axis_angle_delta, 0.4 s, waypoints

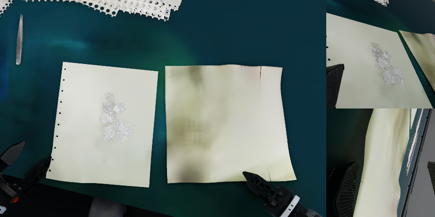R 134 -221 35, 63 70 -35, 20 29 94, 53. L 191 217 138, 78 -56 -27, -36 -77 53, 81. Camera 161 5 695, 20 -6 -98, -1 -100 6

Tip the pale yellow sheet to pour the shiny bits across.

right position: -2.8 -0.8 0.8; rotation: -0.01 0.91 0.42 0.1; gripper: 5.4
left position: 0.0 0.0 0.0; rotation: 0.85 0.52 -0.02 0.1; gripper: 8.2
